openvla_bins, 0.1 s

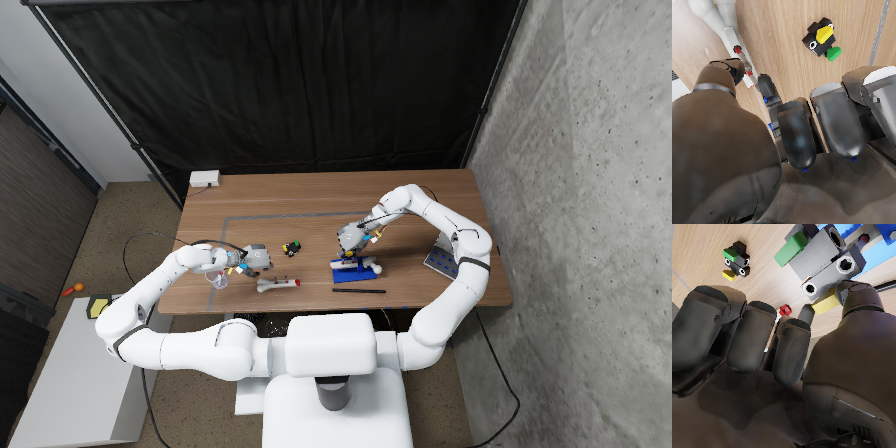R 51 108 1361, -4 31 95, 99 -10 7, 27, tips -62 -145 232, -59 -182 233, -30 -144 134, -9 -147 131, 10 -154 123. L -285 183 1347, -16 36 92, 80 -50 33, 16, tips -58 155 221, -57 179 223, -30 153 127, -9 155 123, 10 161 115. Camera 1392, -1 -54 -84

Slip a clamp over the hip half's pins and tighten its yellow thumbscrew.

128 129 129 128 128 128 0 128 128 128 128 128 128 128 128 128 128 128 128 128 128 128 128 128 128 128 128 128 48 128 128 128 128 128 128 128 128 128 128 128 128 128 128 128
